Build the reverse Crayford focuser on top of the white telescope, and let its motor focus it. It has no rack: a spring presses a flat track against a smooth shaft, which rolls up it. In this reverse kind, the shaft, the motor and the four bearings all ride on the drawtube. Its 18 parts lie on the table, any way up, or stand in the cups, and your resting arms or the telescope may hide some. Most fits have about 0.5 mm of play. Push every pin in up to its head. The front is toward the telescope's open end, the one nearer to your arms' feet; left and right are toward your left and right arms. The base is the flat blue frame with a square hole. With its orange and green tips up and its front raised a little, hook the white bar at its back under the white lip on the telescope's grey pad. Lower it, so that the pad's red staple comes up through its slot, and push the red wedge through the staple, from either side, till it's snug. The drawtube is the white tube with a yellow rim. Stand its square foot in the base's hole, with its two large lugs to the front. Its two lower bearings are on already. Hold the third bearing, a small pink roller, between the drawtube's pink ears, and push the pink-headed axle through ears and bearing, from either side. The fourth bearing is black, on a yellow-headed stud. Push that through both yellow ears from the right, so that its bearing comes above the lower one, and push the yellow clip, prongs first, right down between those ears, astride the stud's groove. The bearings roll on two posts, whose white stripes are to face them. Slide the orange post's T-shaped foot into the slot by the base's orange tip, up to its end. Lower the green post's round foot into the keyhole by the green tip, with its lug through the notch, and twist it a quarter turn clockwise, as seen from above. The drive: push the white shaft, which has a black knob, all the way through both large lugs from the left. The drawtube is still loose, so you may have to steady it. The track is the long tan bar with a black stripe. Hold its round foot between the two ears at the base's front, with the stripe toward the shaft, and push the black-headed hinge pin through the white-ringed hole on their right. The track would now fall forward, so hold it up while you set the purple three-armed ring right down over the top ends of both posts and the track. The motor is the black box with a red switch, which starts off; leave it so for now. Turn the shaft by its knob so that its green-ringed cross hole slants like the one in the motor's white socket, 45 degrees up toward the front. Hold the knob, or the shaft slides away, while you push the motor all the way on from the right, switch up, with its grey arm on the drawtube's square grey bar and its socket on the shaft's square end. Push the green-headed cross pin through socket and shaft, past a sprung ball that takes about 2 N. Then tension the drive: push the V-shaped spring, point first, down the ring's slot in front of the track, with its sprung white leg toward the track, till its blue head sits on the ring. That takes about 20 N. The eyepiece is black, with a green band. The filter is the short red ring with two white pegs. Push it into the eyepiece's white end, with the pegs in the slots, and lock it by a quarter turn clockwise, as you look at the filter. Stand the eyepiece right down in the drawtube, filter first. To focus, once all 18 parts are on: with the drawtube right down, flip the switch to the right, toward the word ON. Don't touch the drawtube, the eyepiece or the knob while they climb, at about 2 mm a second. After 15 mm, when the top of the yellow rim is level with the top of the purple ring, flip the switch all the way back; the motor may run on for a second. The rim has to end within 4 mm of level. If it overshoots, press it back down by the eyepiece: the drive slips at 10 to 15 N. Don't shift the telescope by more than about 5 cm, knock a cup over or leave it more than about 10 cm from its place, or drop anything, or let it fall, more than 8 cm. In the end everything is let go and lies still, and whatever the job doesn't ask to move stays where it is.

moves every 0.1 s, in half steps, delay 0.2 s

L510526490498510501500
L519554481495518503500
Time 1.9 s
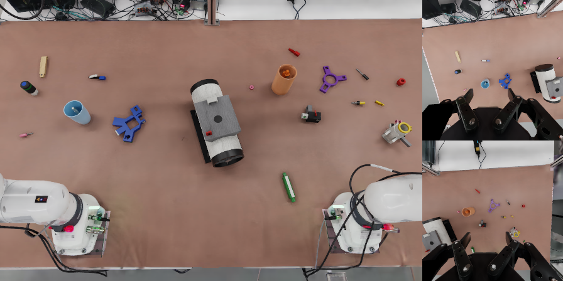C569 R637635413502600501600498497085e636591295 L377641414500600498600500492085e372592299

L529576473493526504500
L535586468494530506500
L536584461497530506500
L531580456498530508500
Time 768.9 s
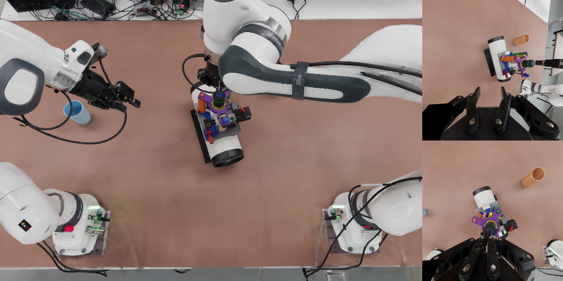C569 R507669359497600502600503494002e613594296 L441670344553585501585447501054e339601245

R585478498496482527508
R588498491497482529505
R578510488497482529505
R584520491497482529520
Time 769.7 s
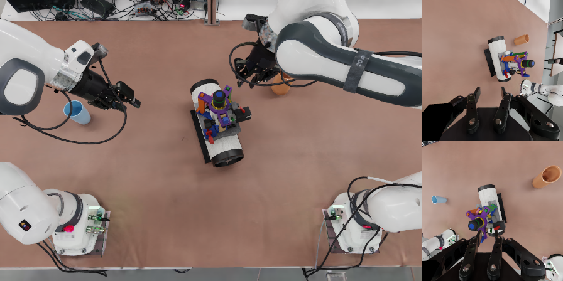C569 R529668361470595493595531510042e628589276 L441670344553585501585447501054e339601245

R562524492499482528519
R544516490500486525507
R533508489499486523500
R522502490500488521500
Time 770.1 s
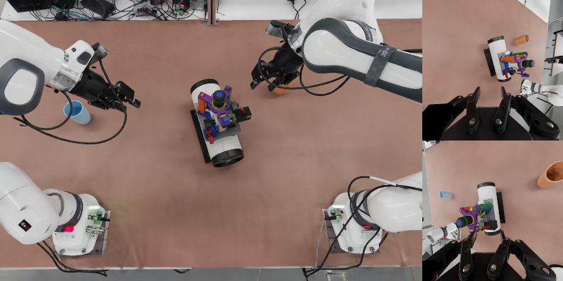C569 R541674362459590489589543515061e633589270 L441670344553585501585447501054e339601245

R516498491500488521500
R510496490501488518500
R508494489501490518500
R506492490500490516500
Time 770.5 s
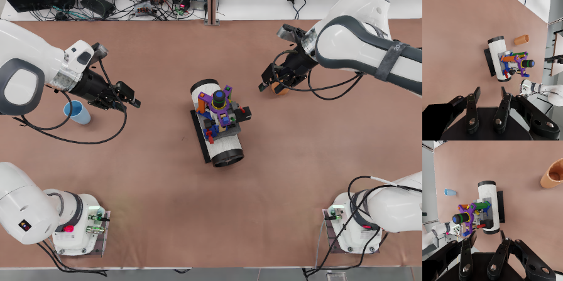C569 R545676362453588487586548518061e635589269 L441670344553585501585447501054e339601245

R506490490500490516500
R504490491500490516500
R501488488499490514500
R494486485499492512500
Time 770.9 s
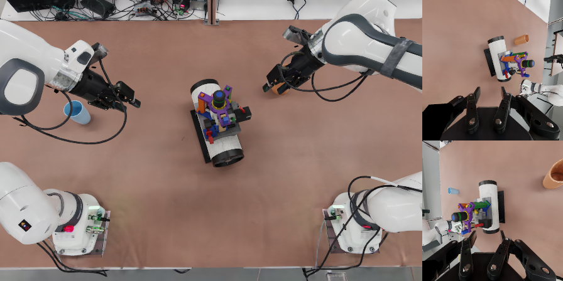C569 R548678362449585486583552521061e636589268 L441670344553585501585447501054e339601245

R490482485498494510500
R485480485498494508500
R485480485499494507500
R485480485499494507500
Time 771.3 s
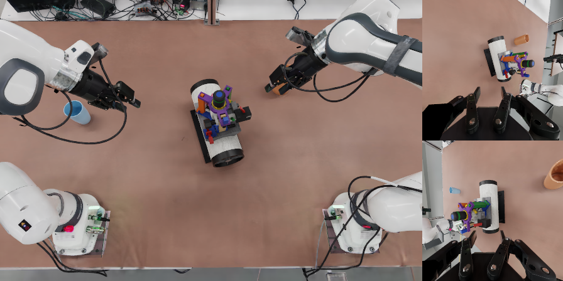C569 R550678362448584485581554521061e636589268 L441670344553585501585447501054e339601245

R487482489499494507500
R492488493
R495494498
hold
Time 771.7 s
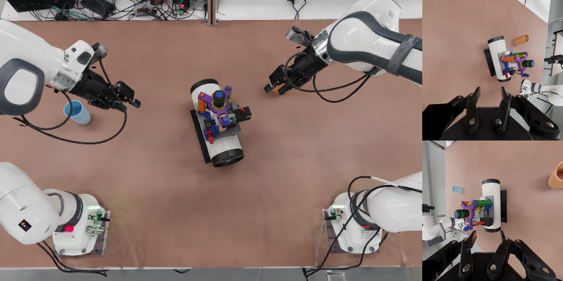C569 R548676360446582484579557523061e637589268 L441670344553585501585447501054e339601245

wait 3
R497500504
R497500504
R497500504
R497502504
R497502504
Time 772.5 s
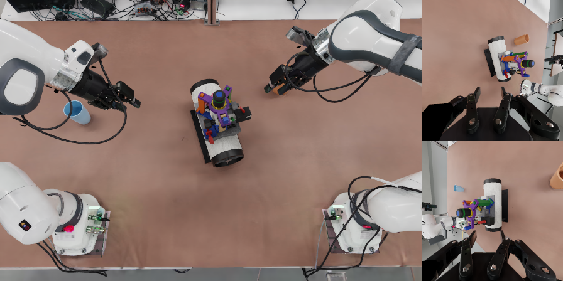C569 R548676360445582484579557524061e637589267 L441670344553585501585447501054e339601245

R499502503
R499502503
R478484501503500485500
R459464499508500473500
R429444499511502462486
R408430497513502457486
R405436501511502460471
R411446507509502466484
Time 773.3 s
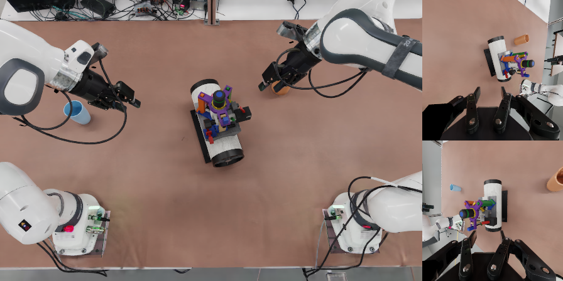C569 R540668359456589487585546526048e634589269 L441670344553585501585447501054e339601245

R422460515507504471485
R422474519507504471480
R416480518508504468482
R417484515509504470482
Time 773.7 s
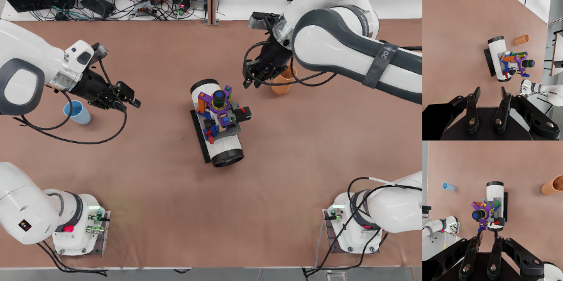C569 R527660357470595491591532528031e628589275 L441670344553585501585447501054e339601245

R416506513509504470484
R422524515511504469487
R433534515510504472488
R449540514508504477500
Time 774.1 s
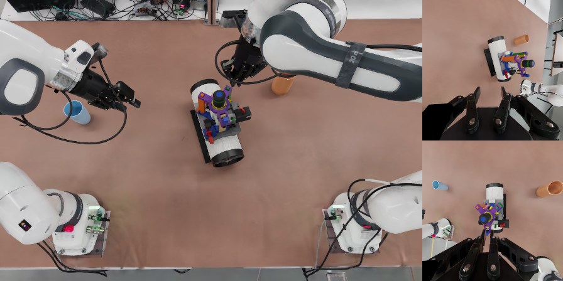C569 R515660357484599494594517529001e621591286 L441670344553585501585447501054e339601245

R465538514507504483500
R479534516509504486500
R489524513510504488500
R491516509509502491500
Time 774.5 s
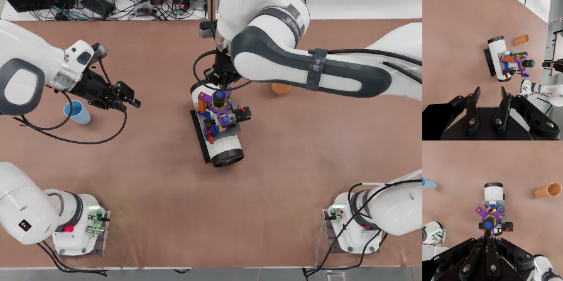C569 R508668358493600495595508529000e614594295 L441670344553585501585447501054e339601245

R492512506509502491500
R494510506509504491500
R492510506509504491500
R492510506510504493500
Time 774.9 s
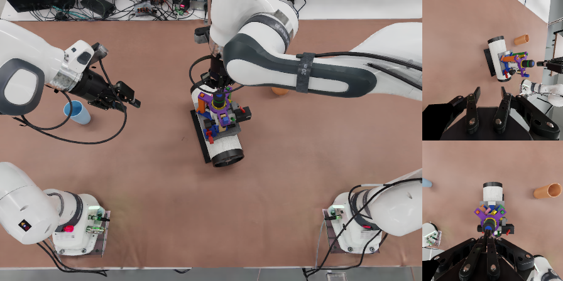C569 R507671358496600496595505530000e612595298 L441670344553585501585447501054e339601245

R492508506510504493500
R495504507509504495500
R495498507507502496500
R496494509508502498500
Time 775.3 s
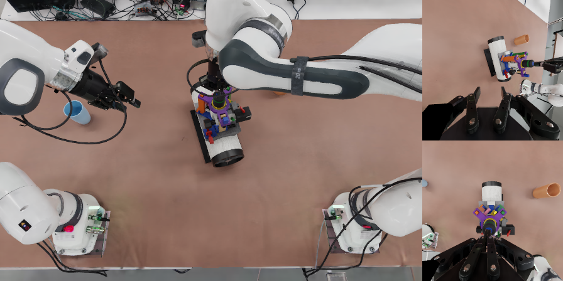C569 R507674358499600497596502529000e611596299 L441670344553585501585447501054e339601245

R498492508508502498500
R498492508508502498500
R498492508508502498500
R498494505507502496500
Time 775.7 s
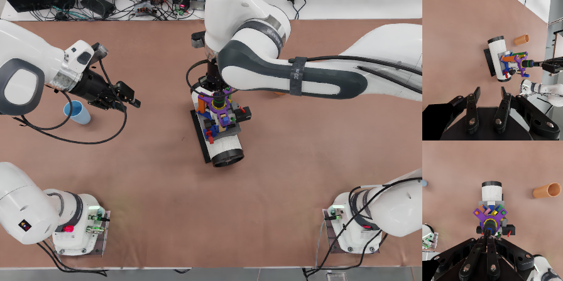C569 R506674358499600497596502529000e610596299 L441670344553585501585447501054e339601245

R498496505
hold
hold
hold
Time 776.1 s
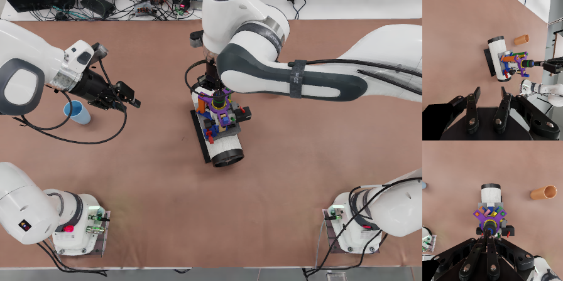C569 R506673359500600500596499529000e610596299 L441670344553585501585447501054e339601245

hold
hold
hold
hold
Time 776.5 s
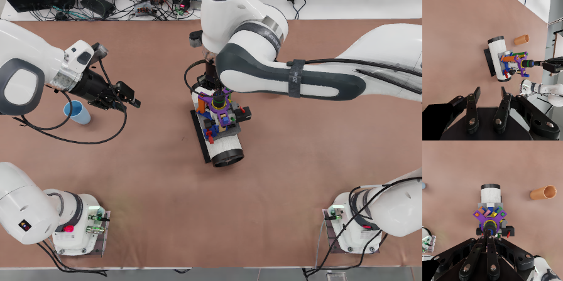C569 R506673359501600500596499529000e610596300 L441670344553585501585447501054e339601245

hold
R502504499
R503506496
R503510496
R503514496
R504520495
R506524494498500501500
R506528494
R506528494497500499500
R503530494
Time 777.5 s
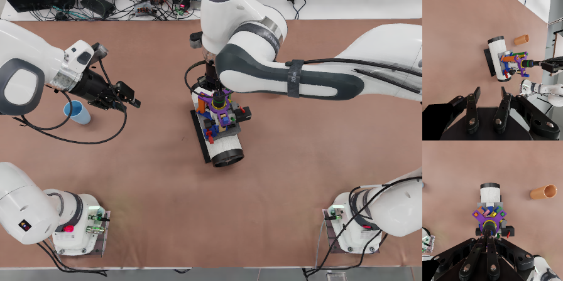C569 R506675359502600499596499528000e610597300 L441670344553585501585447501054e339601245

R505536493
R505536493
R505540493
R507542492496500497500
R507544492
R507546492
R507548492
R509550491
R509550491
R509550491
R509550491
R509550491
R509550491
R509550491
R509550491
R509550491
R509550491
R509550491
R509550491
R509550491
R509550491
R509550491
R509550491
R509550491
R509550491
R500500500500500500500
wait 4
R500486500
R500470500
R514450501498500505500
R528434501496500514500
R556438499493500524514
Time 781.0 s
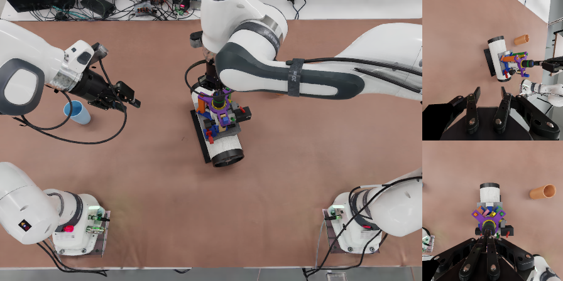C569 R507672359502600499596498528000e611596299 L441670344553585501585447501054e339601245

R583444494489498531511
R604456494491498534511
R616480492496500534521
R617502490497500533521
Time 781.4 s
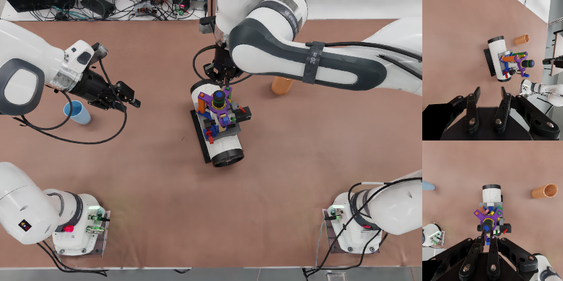C569 R513664361490599493595511528012e616593294 L441670344553585501585447501054e339601245

R616516488497502533521
R588518487499502528509
R587522489499502528523
R583522490498502530523
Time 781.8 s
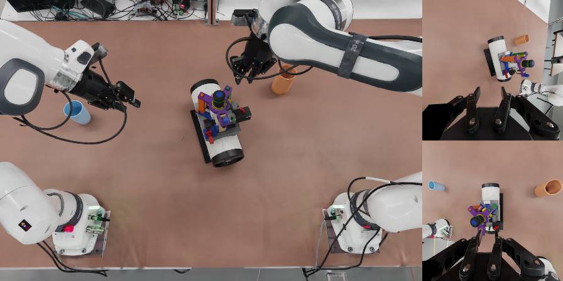C569 R526664362478597490593524527033e624590283 L441670344553585501585447501054e339601245

R585524493497502533523
R579520494500502530511
R570514494499502528500
R556508490501502527500
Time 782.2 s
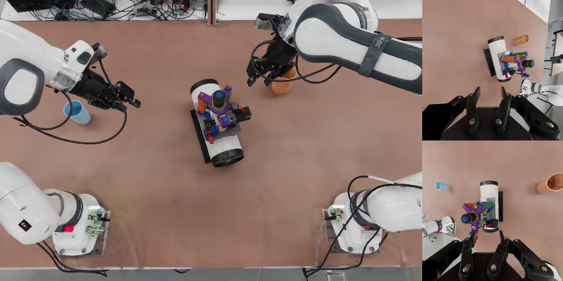C569 R539668362466593486589536526056e630589275 L441670344553585501585447501054e339601245

R547504491500502525500
R541502492502504524500
R535500493502504521500
R530498493503504519500
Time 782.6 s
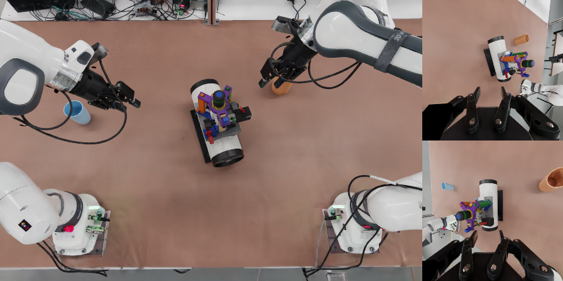C569 R545670362460590484586543525056e633589272 L441670344553585501585447501054e339601245

R526496493503504519500
R526496493503502519500
R527496495503502519500
R524494494504504516500
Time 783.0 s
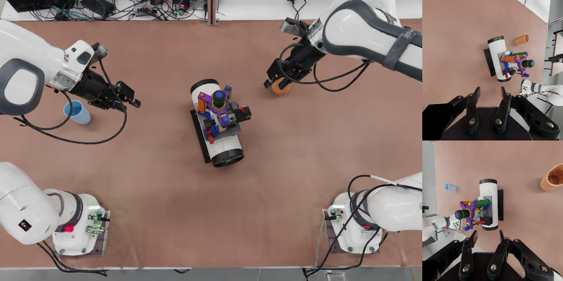C569 R548672362455588483584548524056e634589270 L441670344553585501585447501054e339601245

R517492493503504514500
R511490492504504512500
R507490492504502512500
R507490492504502512500
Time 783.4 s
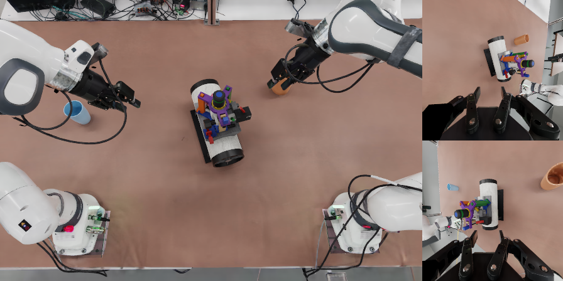C569 R551672363453586482583550524056e635589269 L441670344553585501585447501054e339601245

R507490492504502512500
R509492495505504509500
R509494495504502507500
R505496497
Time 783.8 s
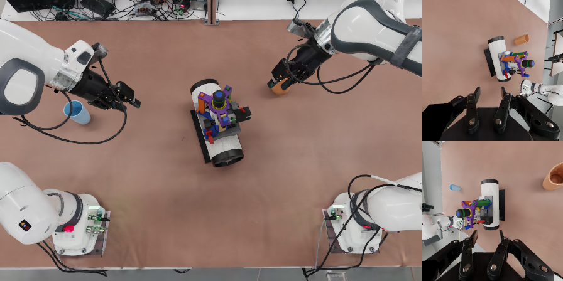C569 R551672362450585483582553524056e636589268 L441670344553585501585447501054e339601245

hold
hold
R496502505
R496502505
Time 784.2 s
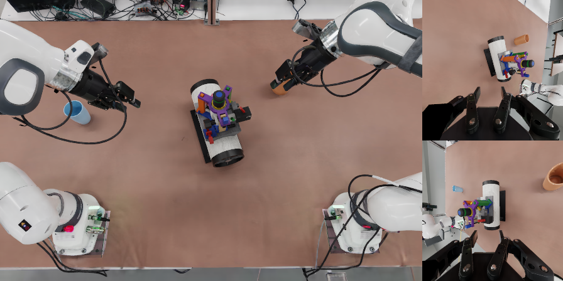C569 R552671361448584485580555524056e637589265 L441670344553585501585447501054e339601245

R496502505
R496502505
R496502505
R496502505
R496502505
R496502505
R496500505
R496500505
R496498505
R496498502
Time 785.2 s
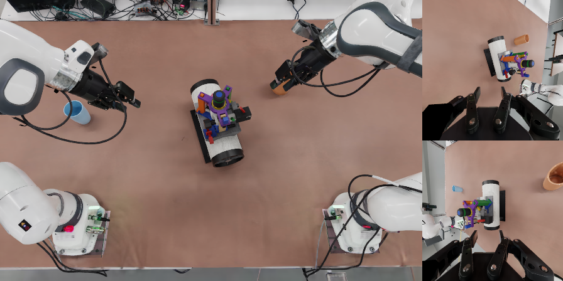C569 R552671361448584484580555524056e637589265 L441670344553585501585447501054e339601245

hold
hold
hold
hold
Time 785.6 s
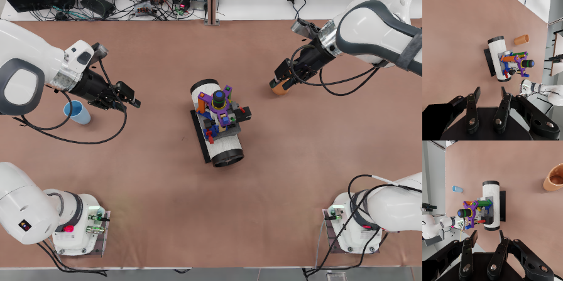C569 R552671362448584484580555524056e637589266 L441670344553585501585447501054e339601245

hold
hold
hold
hold
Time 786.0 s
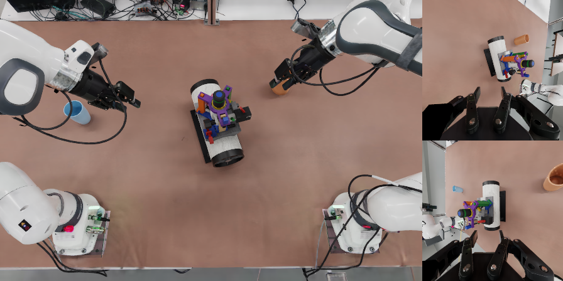C569 R552671362448584484580555524056e637589266 L441670344553585501585447501054e339601245

done
